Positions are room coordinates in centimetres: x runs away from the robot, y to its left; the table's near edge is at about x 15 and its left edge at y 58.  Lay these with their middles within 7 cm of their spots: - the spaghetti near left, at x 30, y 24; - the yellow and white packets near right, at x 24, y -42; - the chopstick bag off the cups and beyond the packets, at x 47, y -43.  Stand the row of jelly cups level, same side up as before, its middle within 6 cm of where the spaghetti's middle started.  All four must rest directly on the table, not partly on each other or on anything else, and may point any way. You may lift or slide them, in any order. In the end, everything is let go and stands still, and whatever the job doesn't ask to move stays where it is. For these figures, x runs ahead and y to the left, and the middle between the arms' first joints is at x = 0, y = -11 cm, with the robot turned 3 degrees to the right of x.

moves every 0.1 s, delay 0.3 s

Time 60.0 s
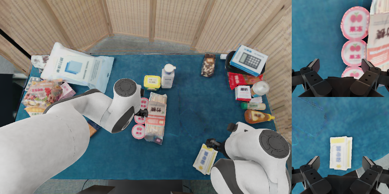C568 R578689263500600500588500453085e566557168 L483702307500600499599500485084e441562232

hold
hold
hold
L500505502
L499512503501499500500
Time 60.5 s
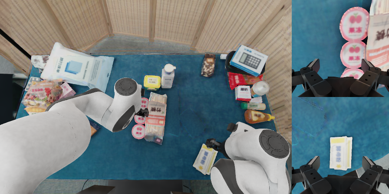C568 R578689263500600500588500453085e566557168 L484703307500600499599500485084e441563233

L499518502
L499523501
L501523501
L501522501
L503517501
L505513501
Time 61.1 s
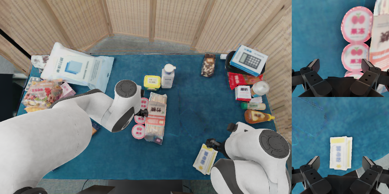C568 R578689263500600500588500453085e566557168 L483707308500600500599500485084e441564236

L508508501
L510505501
L512502501
L514502500
L515502499
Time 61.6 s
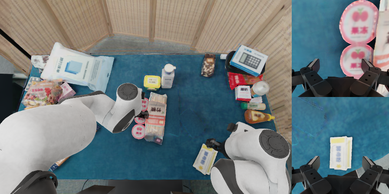C568 R578689263500600500588500453085e566557168 L484713307500600499599500485084e442567241

L514502499
L513502499
L511502500
L511503500
L511503499
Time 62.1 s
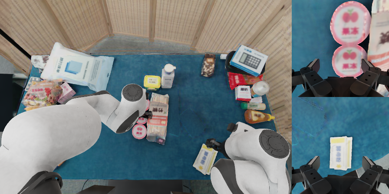C568 R578689263500600500588500453085e566557168 L489713307500600500599500485084e444567241

L509503499
L506503499
L503503499
L502503499
L501503499
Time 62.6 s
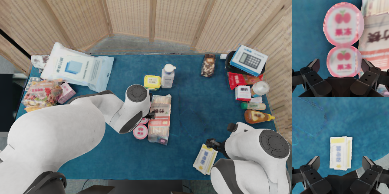C568 R578689263500600500588500453085e566557168 L493713307501600500599499485084e445568241

L501503500
L501502500
hold
hold
hold
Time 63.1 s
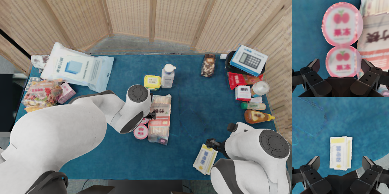C568 R578689263500600500588500453085e566557168 L493713307500600500599500486084e445568242

hold
L498499500
L498499500
hold
hold
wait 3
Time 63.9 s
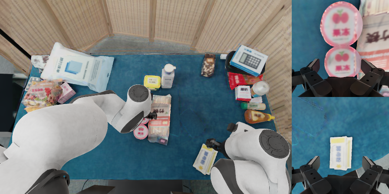C568 R578689263500600500588500453085e566557168 L493714307500600499599500486084e446569242

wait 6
L501501499500498500500
L504503499
L505505499500496500500
L506507499
L506509500
L505509500
L505509500
L505508501
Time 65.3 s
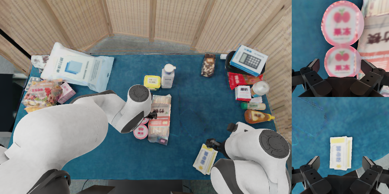C568 R578689263500600500588500453085e566557168 L493714307500600499599500489084e446569242

L505507501
L505507501
L504506501
L504504501
L503503501
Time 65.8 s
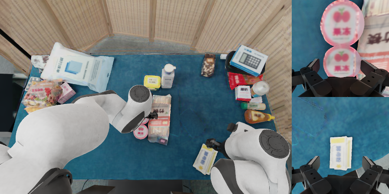C568 R578689263500600500588500453085e566557168 L494715307499600499599501490084e446569243

L502501501
hold
L501498501
L500497501
L500497501
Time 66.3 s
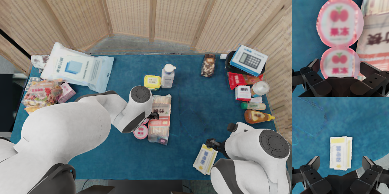C568 R578689263500600500588500453085e566557168 L495717307500600499599500489084e447570244

L500497500
L500497500
L500498499
L500498499
L500498499
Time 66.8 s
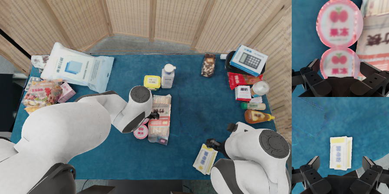C568 R578689263500600500588500453085e566557168 L495717307500600499599500490084e447570244

L500498499
L500498499
L500498499
L499499499
L499499498
L499500498
L499500498
L499500498
L499500498
L499487498
L499475499
L500475499
L499480497
L498488495
L497495494
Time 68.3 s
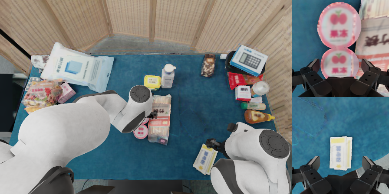C568 R578689263500600500588500453085e566557168 L495714308500600501599500490084e447569243

L497499494497501500500
L498500496
L499499499
hold
hold
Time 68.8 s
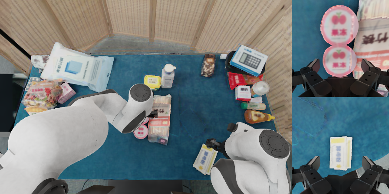C568 R578689263500600500588500453085e566557168 L495710307500600501600500490084e446567240

hold
hold
hold
hold
hold
